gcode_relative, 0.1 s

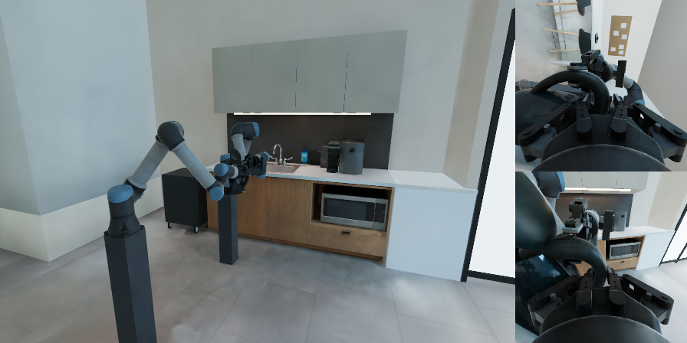R 459 -5 209, 19 93 -31, 98 -21 -2, 22. L 420 20 264, -21 -97 -8, 8 -10 99, 46. Camera 1099 -1557 611, -33 92 -22, 94 34 0

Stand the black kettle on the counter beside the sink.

T1 G91 G1 X0.0 Y0.0 Z0.0 A0.0 B0.0 C0.0 S0.0
T2 G91 G1 X0.0 Y-0.1 Z0.4 A0.0 B0.0 C0.0 S42.1
